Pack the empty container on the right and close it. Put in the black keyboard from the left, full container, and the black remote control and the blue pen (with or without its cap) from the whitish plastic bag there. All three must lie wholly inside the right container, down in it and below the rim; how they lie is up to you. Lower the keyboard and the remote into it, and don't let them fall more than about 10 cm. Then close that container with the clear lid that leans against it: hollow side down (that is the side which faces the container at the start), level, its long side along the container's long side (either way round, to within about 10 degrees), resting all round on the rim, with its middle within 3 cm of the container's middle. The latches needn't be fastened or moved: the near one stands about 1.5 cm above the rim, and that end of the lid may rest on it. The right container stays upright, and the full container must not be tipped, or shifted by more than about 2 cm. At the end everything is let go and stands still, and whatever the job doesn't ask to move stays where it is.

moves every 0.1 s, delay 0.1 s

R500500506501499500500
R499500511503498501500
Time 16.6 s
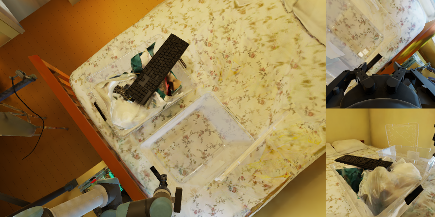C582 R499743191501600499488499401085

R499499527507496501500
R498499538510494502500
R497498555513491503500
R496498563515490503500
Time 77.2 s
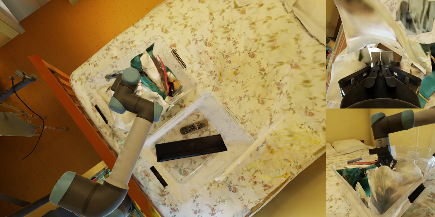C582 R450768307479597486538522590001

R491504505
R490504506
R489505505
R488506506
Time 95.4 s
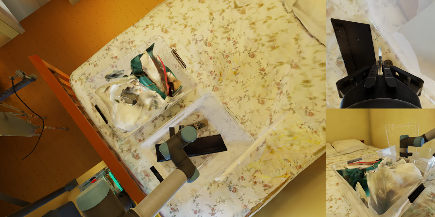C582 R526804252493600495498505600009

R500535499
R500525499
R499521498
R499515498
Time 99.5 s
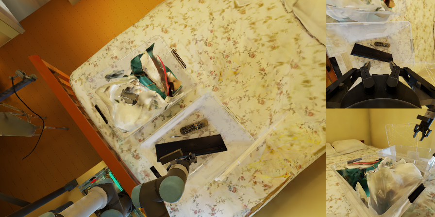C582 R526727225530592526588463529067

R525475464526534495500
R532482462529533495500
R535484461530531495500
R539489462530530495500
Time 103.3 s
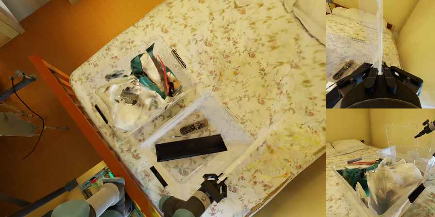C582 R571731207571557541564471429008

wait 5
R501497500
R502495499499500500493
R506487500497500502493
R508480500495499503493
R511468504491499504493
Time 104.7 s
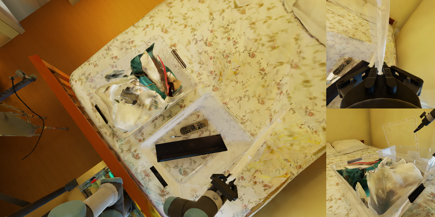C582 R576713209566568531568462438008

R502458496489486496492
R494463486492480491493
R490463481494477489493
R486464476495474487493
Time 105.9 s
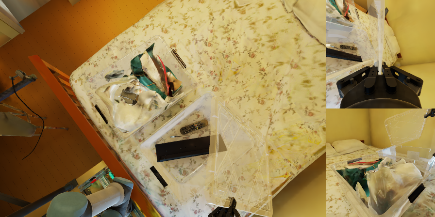C582 R559683195547555569564425517008

R470489499494475484493
R471493499494475484493
R473496500495475484493
R478507501498475484493
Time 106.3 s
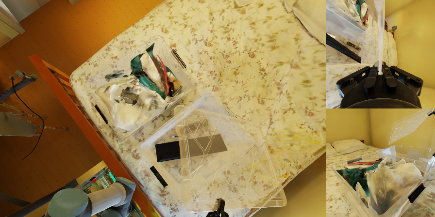C582 R548681195534553578540417539008

R483515501500475483493
R489528502503475484493
R493535502504476483493
R495541503505476484493
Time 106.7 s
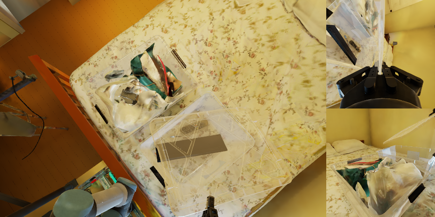C582 R543689196517546587509411545008

R496542502505476484493
R497537502505478487493
R497533502504481488493
R498522501503487492493
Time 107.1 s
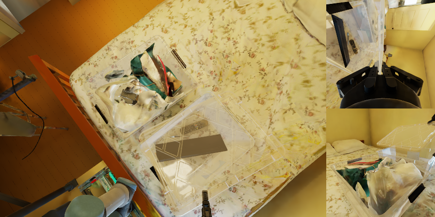C582 R541702197500540592480410539008

R499516501502492494493
R500507500501497498493
R501504501
hold
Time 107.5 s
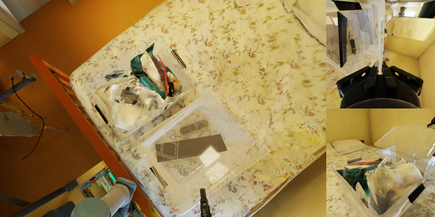C582 R540706198496538592473411536008

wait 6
R501503499500499501492
R501506499500498501492
R502512497499496502492
R502517497499495502492
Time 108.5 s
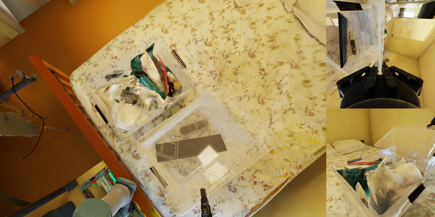C582 R541708197493538592473410535008

R503524495498495502492
R503527495497496501492
R505530492495497498493
R505531491494498496493
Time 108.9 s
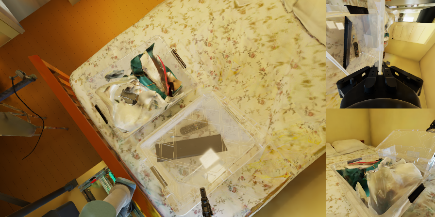C582 R542717195488542590473411537008

R507535488492499494492
R507537487490499493491
R508538486489499492489
R507537486489499492487
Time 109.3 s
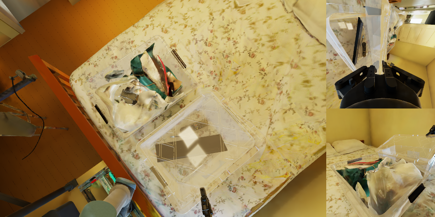C582 R545730191491552585465418546015

R506536488491500493485
R505535489491500493482
R504531490493500494479
R503527491494499495476
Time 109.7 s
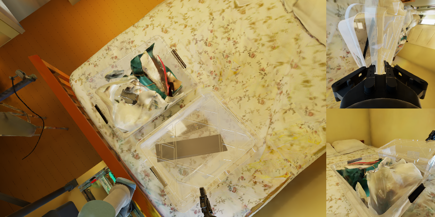C582 R547743188495561579459427554025

R501520493496499497475
R501516495497499498474
R501511496498500499473
R501508497498500499472
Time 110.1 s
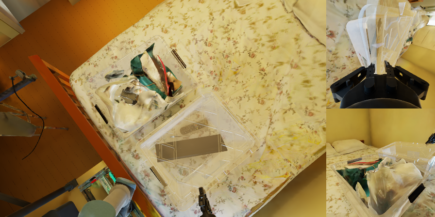C582 R548748186496564577456430556028

R500504498499500499522
R500502498499500500522
R499501498499500500522
R499501498499500500516
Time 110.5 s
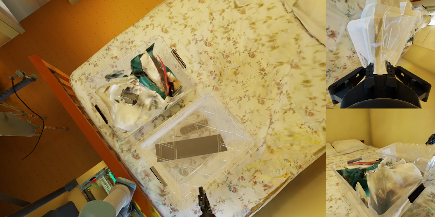C582 R548749186497564577457430557046

hold
hold
hold
hold
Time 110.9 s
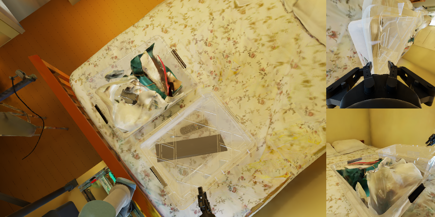C582 R548750186497565576456430557050

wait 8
R501500499
R503499497499500499500
R505497494497501498500
R507494491496502496500
R506487489495502495500
R504480488494502493500
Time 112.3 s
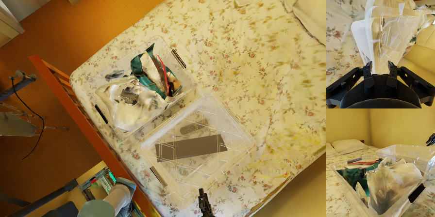C582 R550748183500568574455434560050

R498471490493502493507
R494465492494502493507
R489458497496502494519
R486456500498502494513
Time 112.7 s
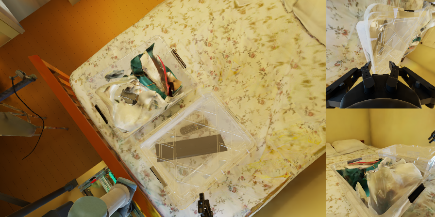C582 R548736180508572569452443566058

R485460502499502495523
R487466503500502495512
R492477503500501497514
R495483502
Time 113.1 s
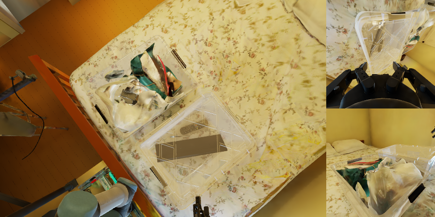C582 R542724181513572568450446568082

R498492501
R499496500
hold
hold
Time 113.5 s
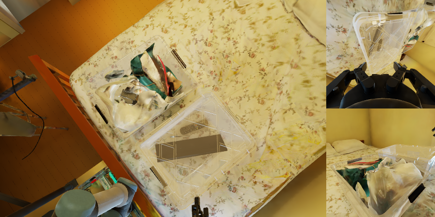C582 R542722181513572568450446568085

hold
hold
hold
hold
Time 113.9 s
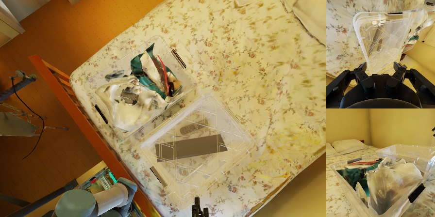C582 R542722181513572568450446568085

hold
hold
hold
hold
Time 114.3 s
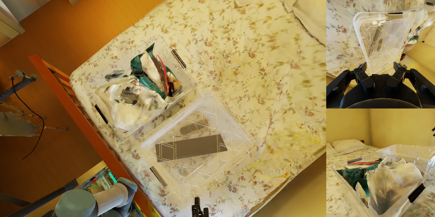C582 R542722181514572568450446568085

hold
hold
hold
hold
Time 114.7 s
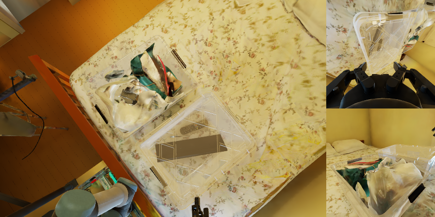C582 R542722181514572568450446568085

done
